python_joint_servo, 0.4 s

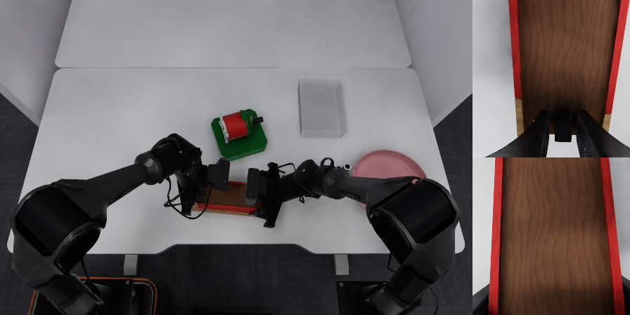R joints 33 109 -46 61 25 -109, 249 -51 37, 5 50 -86, 100 -10 0, 72. L joints -35 107 -64 -1 51 58, 262 102 78, 1 -1 -100, -100 9 -1, 20. Camera -4 -4 876, 41 0 -91, 0 -100 0
right.servo_j([0.568, 1.899, -0.797, 1.072, 0.437, -1.897])
right.gripper.move(0.072)
left.servo_j([-0.608, 1.867, -1.110, -0.015, 0.884, 1.017])
left.gripper.move(0.020)

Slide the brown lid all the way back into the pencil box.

right.servo_j([0.562, 1.903, -0.795, 1.077, 0.440, -1.912])
right.gripper.move(0.087)
left.servo_j([-0.608, 1.869, -1.109, -0.013, 0.881, 1.006])
left.gripper.move(0.030)
